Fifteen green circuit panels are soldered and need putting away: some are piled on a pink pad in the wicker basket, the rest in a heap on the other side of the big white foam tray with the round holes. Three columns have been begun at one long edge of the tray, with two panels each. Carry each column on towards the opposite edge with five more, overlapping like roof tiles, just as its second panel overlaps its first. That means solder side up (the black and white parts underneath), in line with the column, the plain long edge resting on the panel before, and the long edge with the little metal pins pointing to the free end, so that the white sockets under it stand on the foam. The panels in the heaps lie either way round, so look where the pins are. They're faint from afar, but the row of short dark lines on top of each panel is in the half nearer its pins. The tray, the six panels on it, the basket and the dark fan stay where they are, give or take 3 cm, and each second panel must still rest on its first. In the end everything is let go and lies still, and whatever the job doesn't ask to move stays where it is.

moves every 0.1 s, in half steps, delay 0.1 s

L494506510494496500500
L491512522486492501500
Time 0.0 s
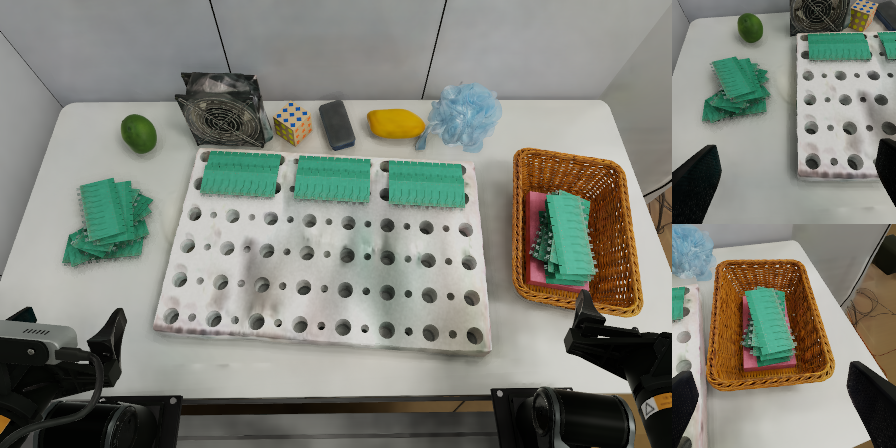C563 R583622290530552580595491470100 L419624283501555583600497500100

L476526549470484501480
L465536574458476502480
L451548600448470500490
L443556617442468499500
L434560629442470495500
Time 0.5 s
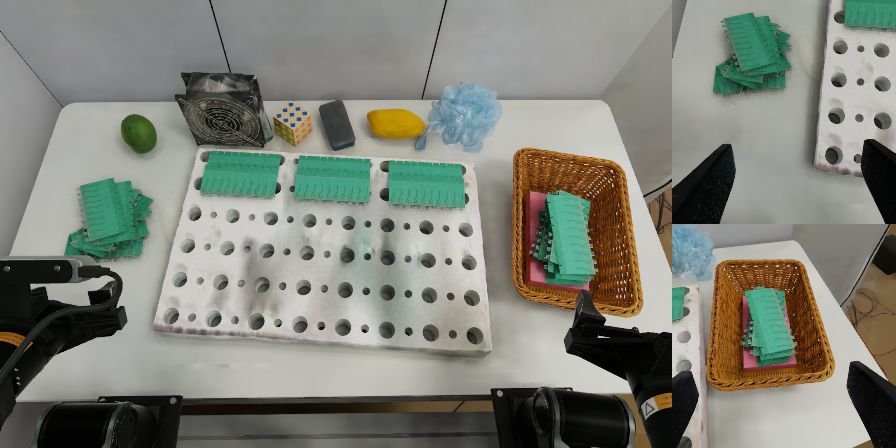C563 R583622290530552580595491470100 L412633295489577563599501515081

L436564637443472491500
L429568640445472491500
L426570638445472491500
L426574634449472490500
L428576626449472490500
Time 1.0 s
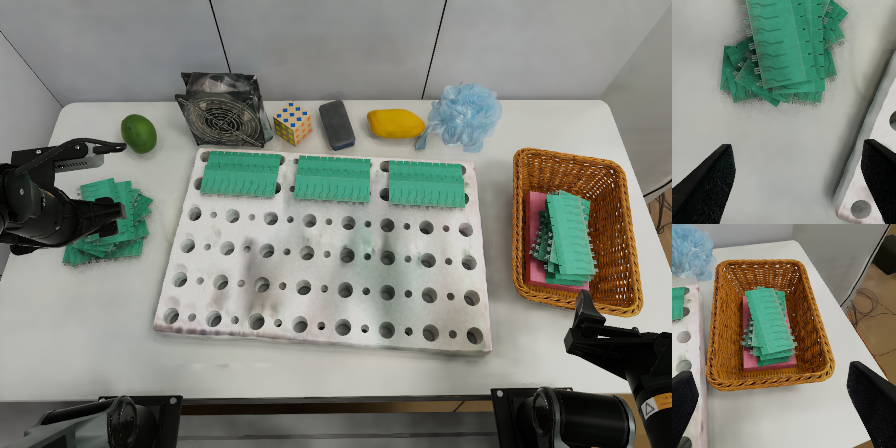C563 R583622290530552580595491470100 L398647322487597522594505533081

L437566603458476492500
L448558585464478494500
L465542556474484495500
L476528537482488497500
L487514517488494499500
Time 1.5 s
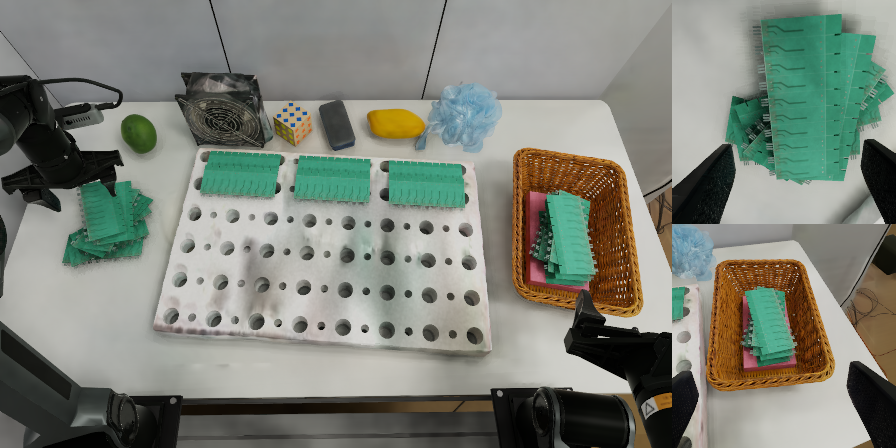C563 R583622290530552580595491470100 L387659343491599495589510544081

L494506504494496500500
L498504498
hold
hold
hold
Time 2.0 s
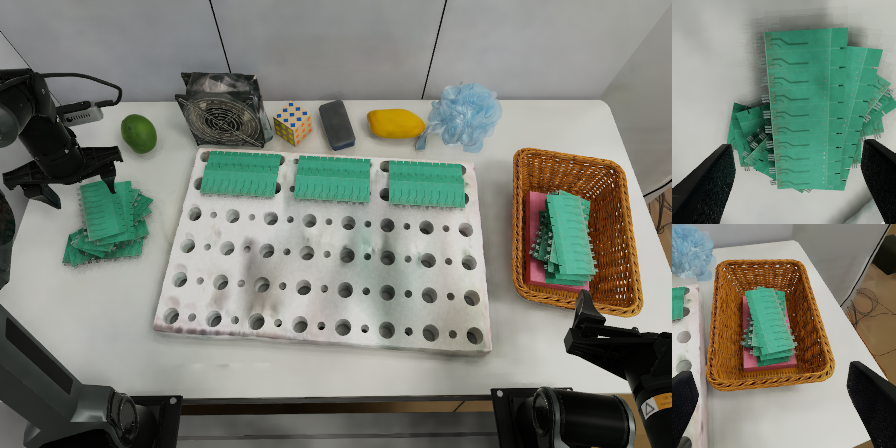C563 R583622290530552580595491470100 L386660344491599493589511545081

hold
hold
hold
hold
hold
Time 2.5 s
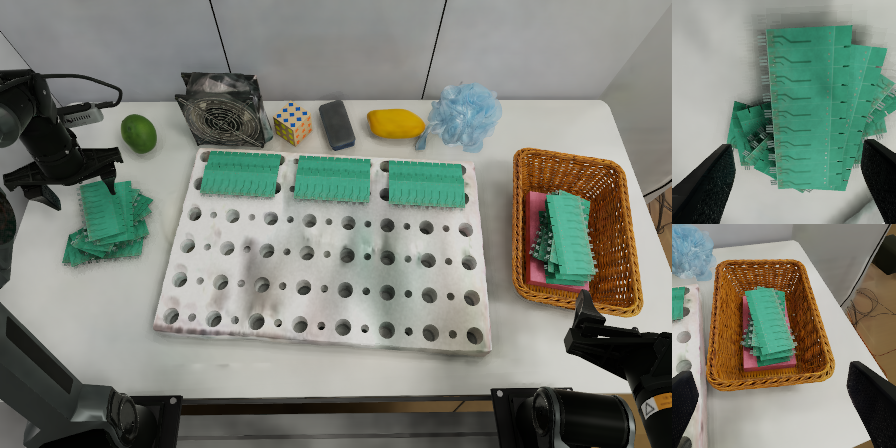C563 R583622290530552580595491470100 L386661344491599492588512545081

R500504510492500500500 L506524506496500500500
R503508520486502501500 L513550511490500498500
R508516546468502502481 L510562508490500498500
R511520568456500502481 L510560506494502498500
R520524593444496505490 L506542504
R525526609440492509500 L504530504
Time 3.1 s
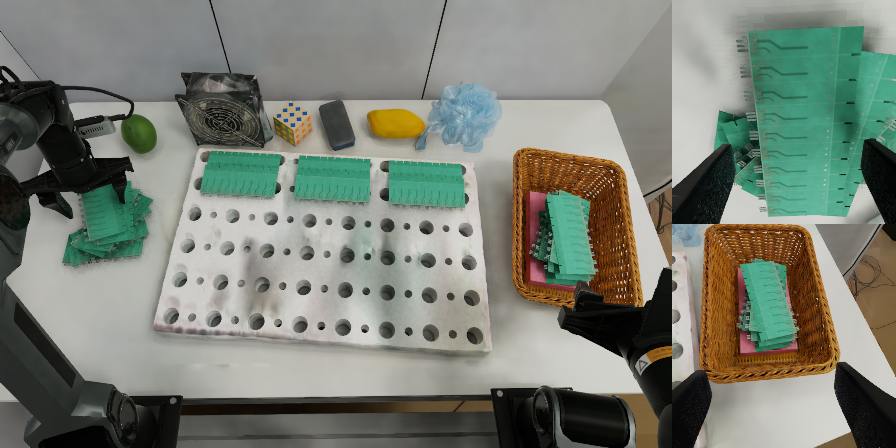C563 R584628296530570565595486472082 L387670344492599485588514546081

R534532623437484519500 L504516502
R538536626437480525500 L504510502
R542550624441476529500 L504506502
R540564618443474531500 L504504500
R530572589455476528500 L504504500500502500491
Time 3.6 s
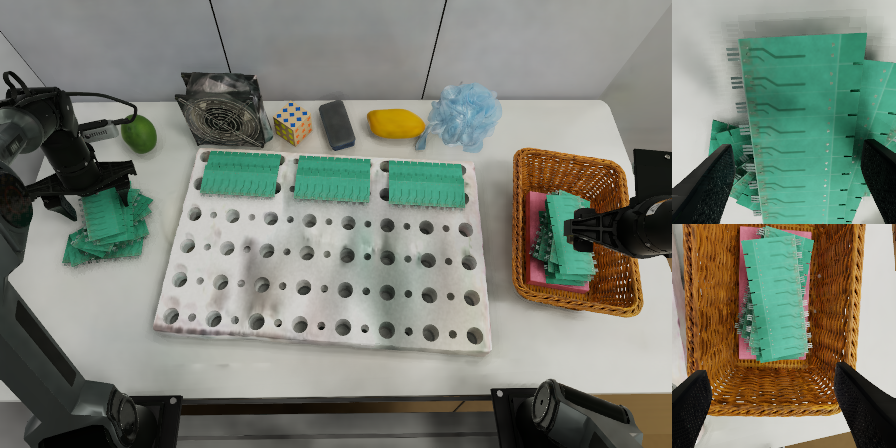C563 R591641323508597522599494491082 L387672344492599486588514545081

R523568565469482521500 L504504502500502500492
R514554537483488513500 L504504502500502500492
R511540521490494508500 L504502500502502500495
R509520512 L502502500500500500483
R508506510 L502502500500500500486
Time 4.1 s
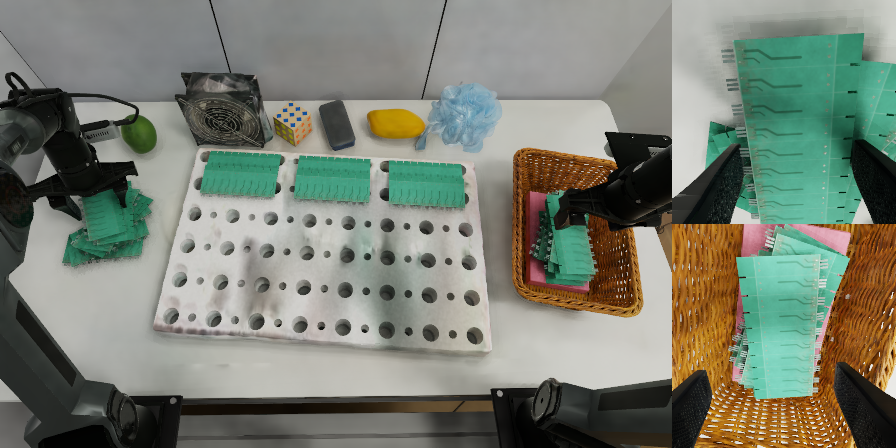C563 R593653331496600506600504500082 L388673345492599486589514544063

R508498510 L498500498500500500493
R508496510
R506498508
R504498504
R502500502 L500490498500498500506
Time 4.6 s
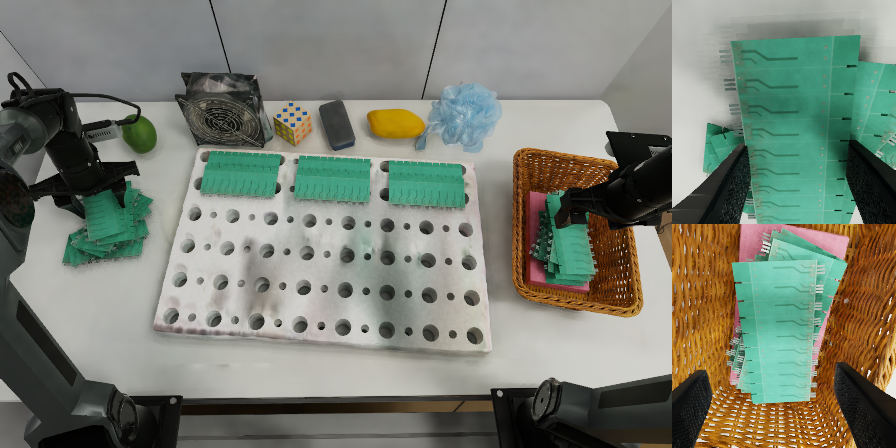C563 R594653332496600507600504500082 L388673345492599486589514544060

L504480498
L520462499502490500500
L534444500504480500500
L574440502512460499500
L610442507518444499500
L643460507522430497500
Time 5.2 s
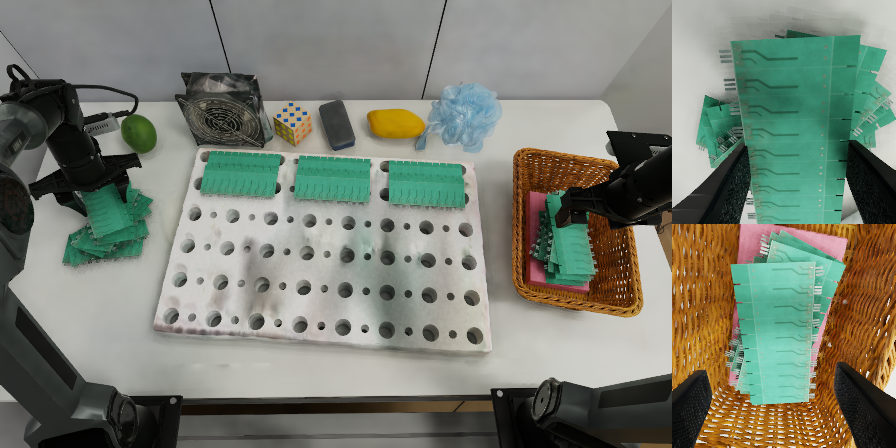C563 R594653332496600507600504500082 L393667344492599488582514556060

L656478505524424497500
L658492502524420495500
L658496502526420493500
L652498503528422493500
L646498505528426493500
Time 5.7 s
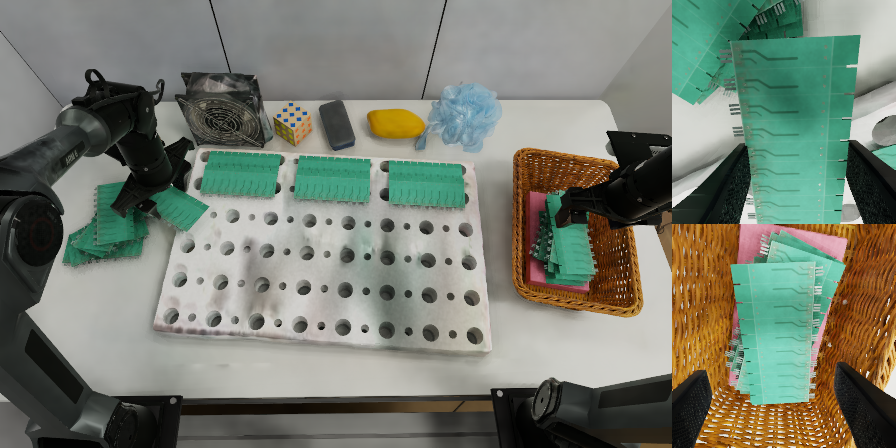C563 R594653332496600507600504500082 L424665343495600498543504590060

L622498506526438493500
L598498505522448493500
L566496505516464495500
L546496506512476495500
L526494505508488498500
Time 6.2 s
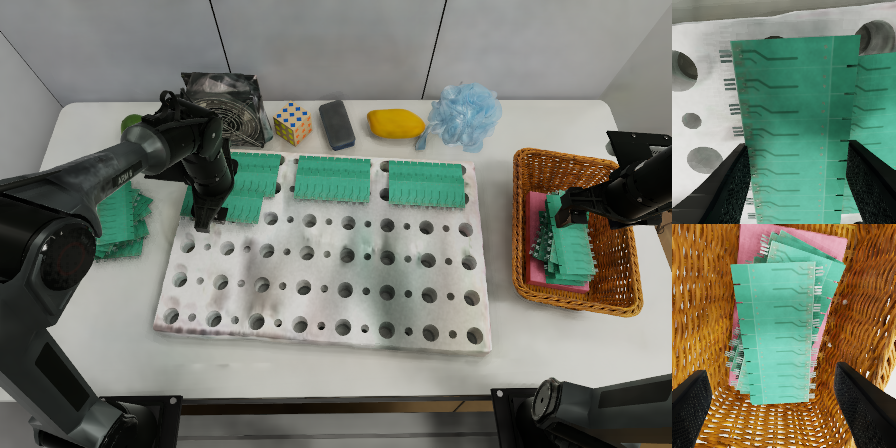C563 R594653332496600507600504500082 L445667344496599509506491599060

L514494505506494498500
L506494504
L504494504
L504492504
L504492504
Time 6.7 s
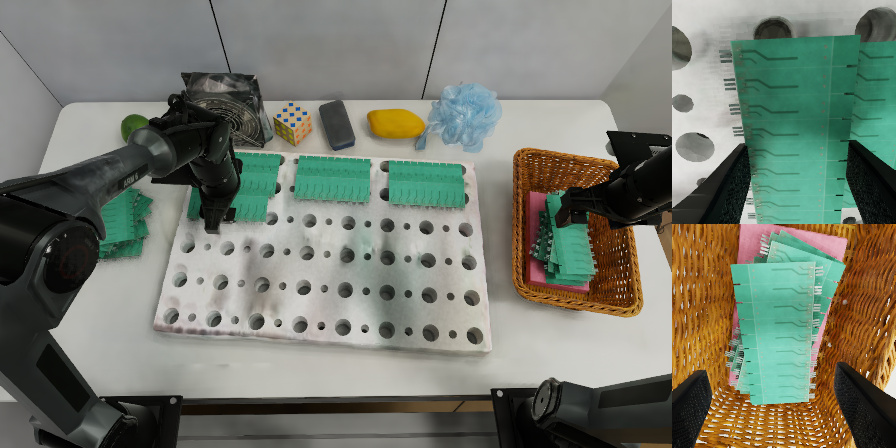C563 R594653332496600507600504500082 L447667344496599511502489599060

L504492504
L504492504
L504494504
L502496502
L502496502
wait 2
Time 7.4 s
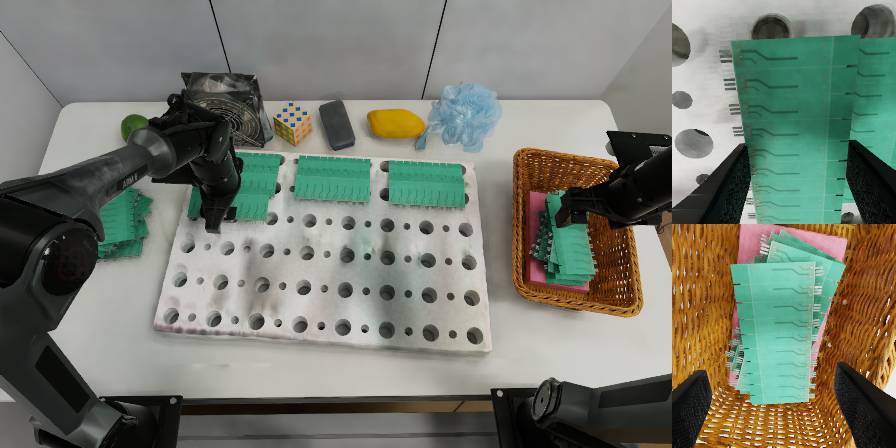C563 R594653332496600507600504500082 L448666344496599512502488599060

hold
R500518500496500500500 L500502510498500502500
R500536502490498500500 L501506516496500502500
R500552502488498501500 L501516522494500502500
R500560500488498501500 L499528518490498504500
R498550498492498500500 L496532510490498504500
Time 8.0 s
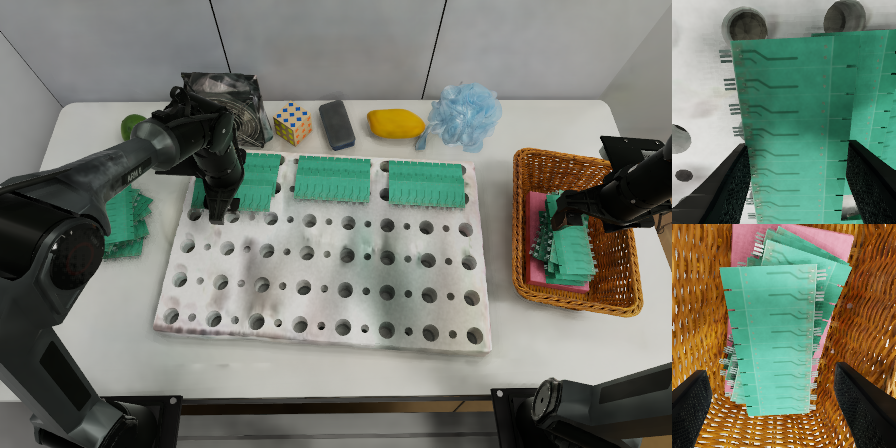C563 R595659333495600504600505499082 L449665348497599514502486599060

R496540496 L494530504490498502500
R496528494 L492524500492500502500
R494522494 L492520498494500502500
R494514494 L494518494
R494510494 L492518494
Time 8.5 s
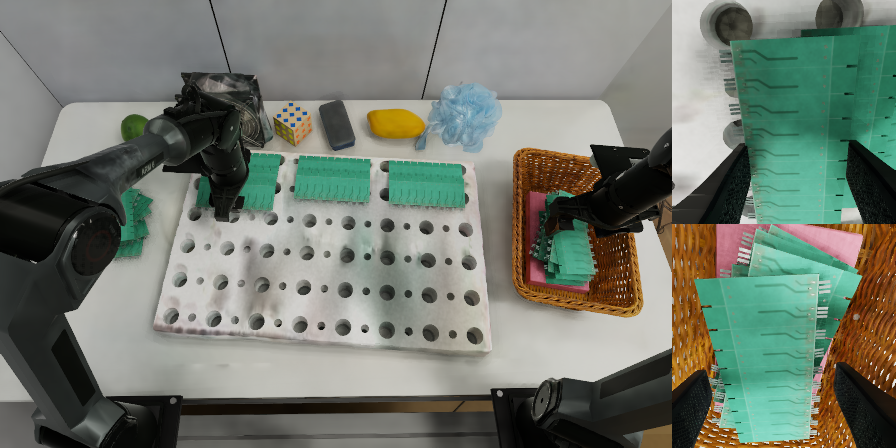C563 R595665333495600502600505499082 L450668350496599512502488599060

R494506492498498500495 L492518494
R494506492498498500495 L492518494
R494506492498498500493 L492518494494500502500
R494504492498498500495 L492518492494498502500
R496504494498498500493 L492518494
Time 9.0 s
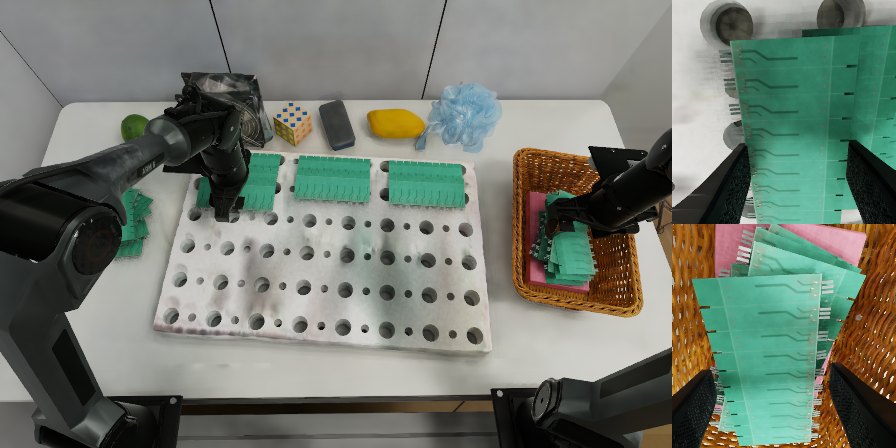C563 R595665333495600502600505499073 L450669350496599512502489599060

R498502496498500498495 L494514494
R500500498500500498484 L494508496
R500500500500500500486 L498504496
R502498500500500500493 L498504498500500500521
L500502498500500500521
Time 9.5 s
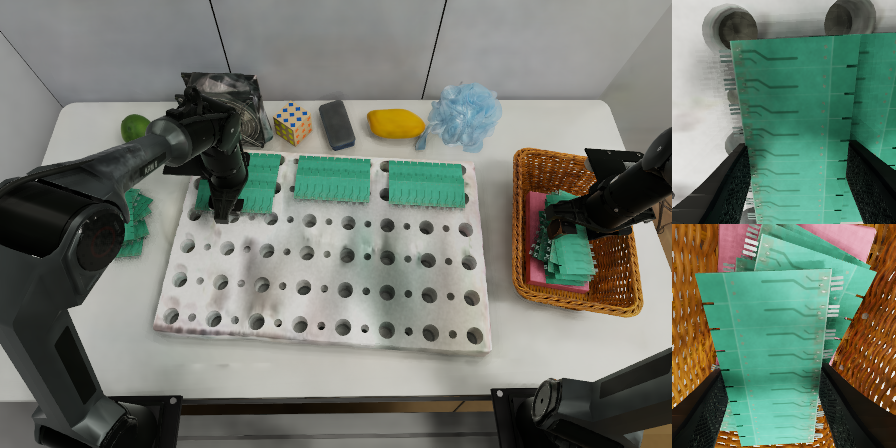C563 R594666332495600501600505500060 L449670349495599510502490599068

L498486498498502500513
L498468496498504500500
R500488498500502500506 L470450493494524500500
R500478496 L443432491492542502500
R494456494498512498500 L403440489488566503500
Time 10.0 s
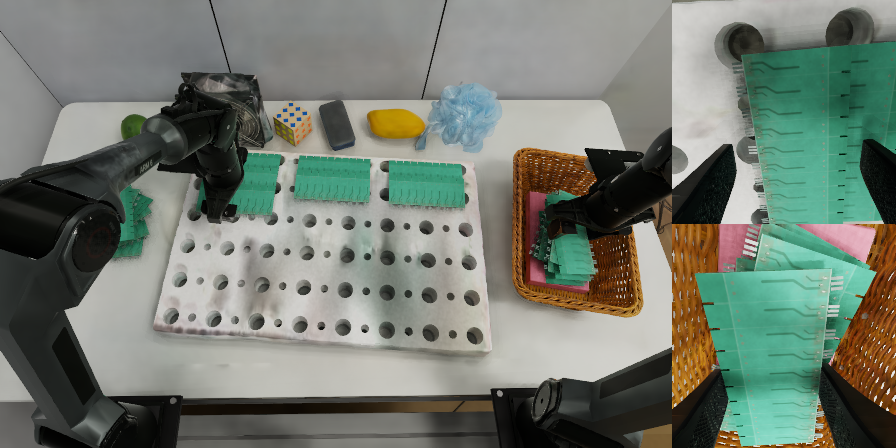C563 R594665332495600502600505500060 L444666348494600507512494599080

R486438491496524496500 L381456488484580503500
R462436496494544494500 L365478486482590501500
R440440503494558494500 L359494481480594501500
R418456510494570494500 L359500479480596501500
R409468516496574496500 L361502479482596501500
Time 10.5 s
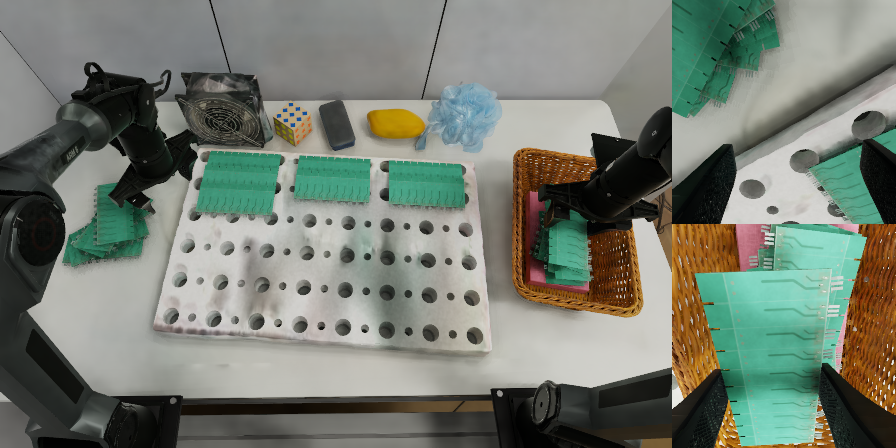C563 R587656332498600499597501476060 L418663346494600499561505579080

R401478519498576496500 L379504484484584501500
R399482519500576498500 L395506487486574501500
R397486519502578498500 L426506492490552500500
R395492519504578498500 L450502496494538500500
R395504521504580500500 L476498501498522500500
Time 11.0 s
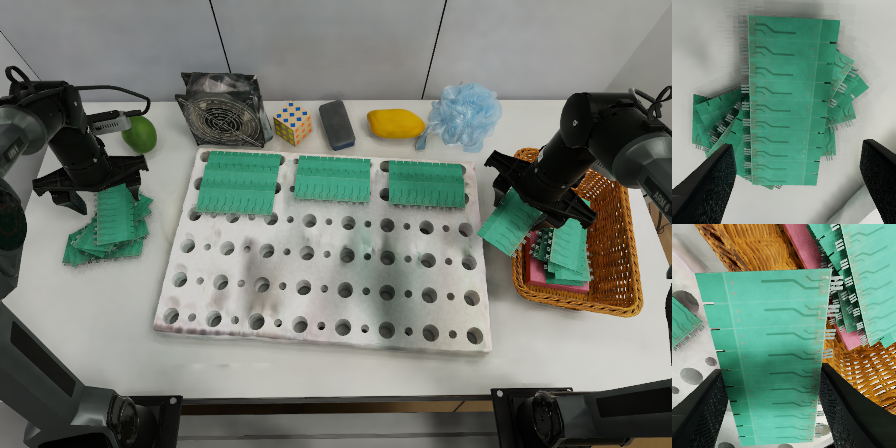C563 R567652334500600498572499431060 L395664343492599492592511539080

R395514525504582502500 L490496504500510500500
R399534529506588508500 L498496506
R401550533509590514500 L500496506
R419556530509580518500 L500496506
R437556525505568518500 L500496506
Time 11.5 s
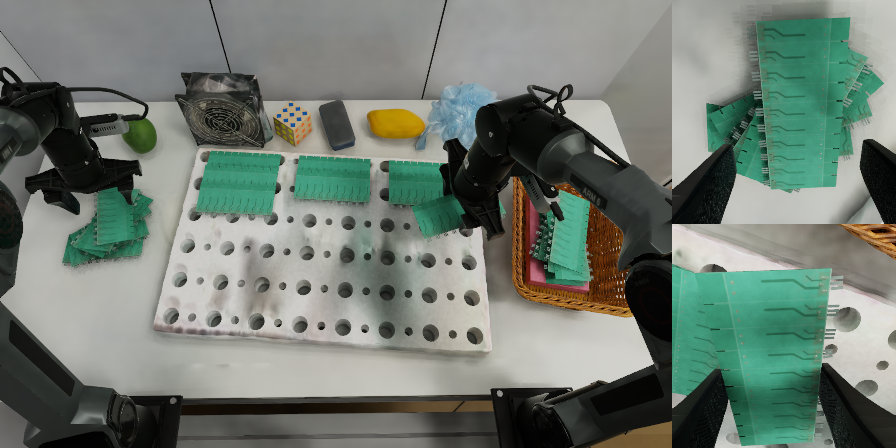C563 R544659337496600503517504402060 L393664342491599492594511533080

R457546514503548516500 L500496504
R472538505501534512500
R486522501498520508500
R492514498498510504500
R496508498
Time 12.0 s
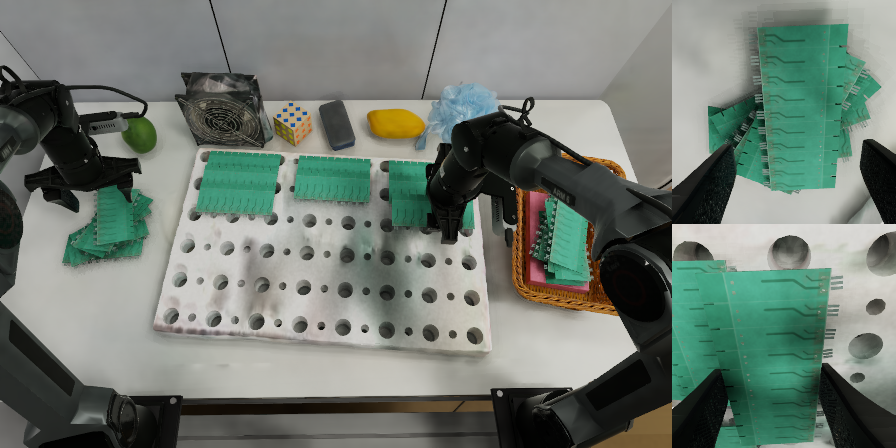C563 R539665339490599507494506400060 L392664343491599492594511533080

R498508498
R498508498
R498508498
R498506498
R498504498
hold
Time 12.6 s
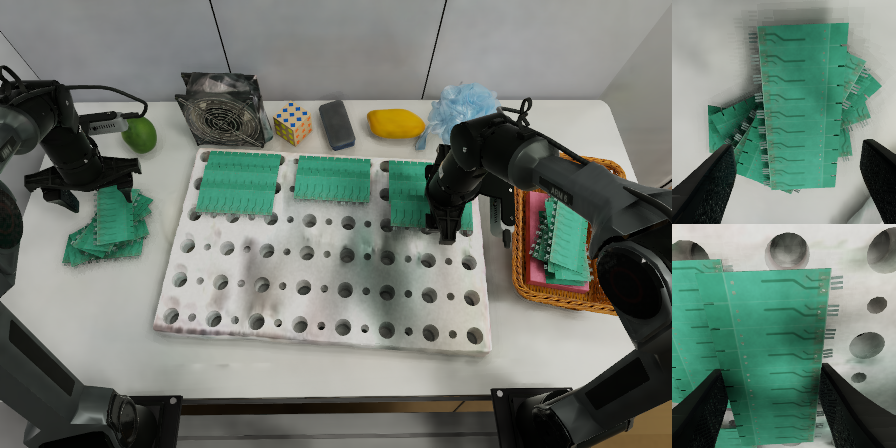C563 R539666339489599506493506400060 L392664343491599492594511533080

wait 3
R502504510 L502522504494500498500
R505510520 L504544506488502499500
R505516530 L502554504490500498500
R504516538 L502554500492500498500
R504514536 L500536502
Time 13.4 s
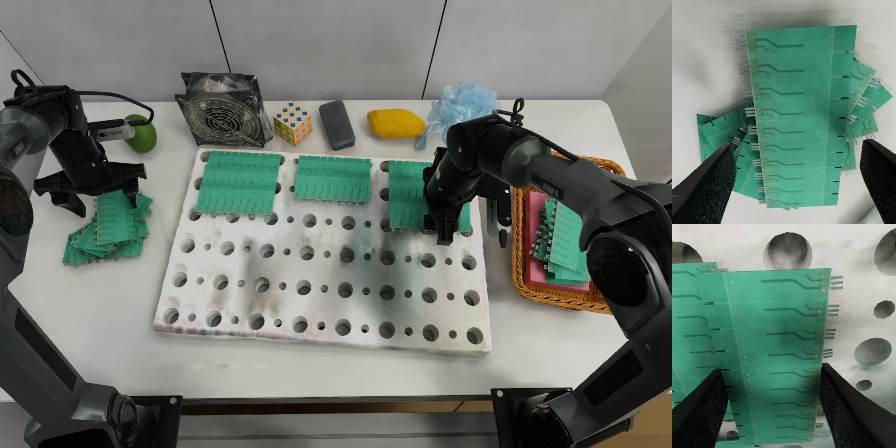C563 R539669340490599504492503400060 L392670343492599486594512532080

R503512530 L500526502
R503508520 L500514502
R503504516 L500510502
R503500514 L500506500
R504500510 L500506500
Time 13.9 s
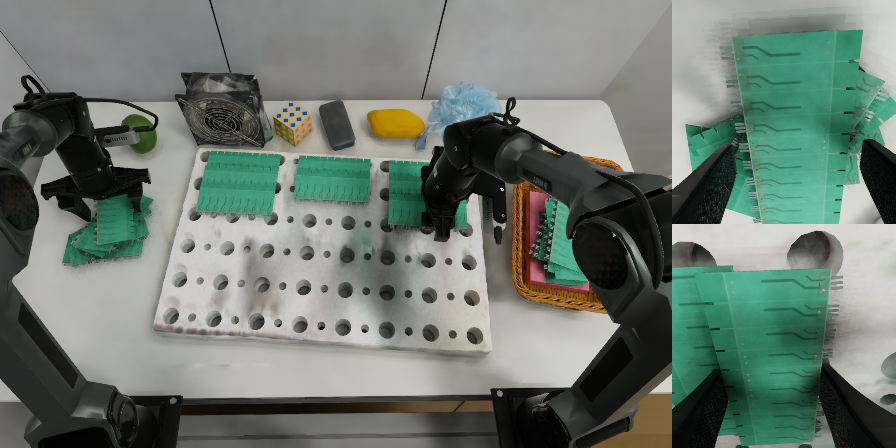C563 R538672343490599505492504400060 L393673343493599485594511531080

R504500508 L500506500502500502492
R504500508 L500506500502500502492
R504500506 L500504500502500500491
R506500506 L500500500500500500495
R506498504 L500500500500500500484
